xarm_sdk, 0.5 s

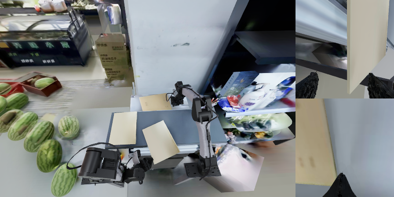R 501 -225 4, 11 19 -98, 0 -98 -19, 0. L 68 14 2, 51 -66 -54, 9 -59 80, 58. Camera -115 36 885, 62 -4 -78, -5 -100 0
right.set_servo_cartesian([501.0, -225.0, 3.8, -169.1, -6.3, -1.3])
right.set_gripper_position(0)
left.set_servo_cartesian([68.0, 14.5, 1.9, 124.2, -14.3, 28.1])
left.set_gripper_position(524)

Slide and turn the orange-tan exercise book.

right.set_servo_cartesian([504.0, -233.2, 0.6, -170.3, -7.0, -1.5])
right.set_gripper_position(1)
left.set_servo_cartesian([72.0, 7.2, 11.3, 120.5, -12.4, 30.5])
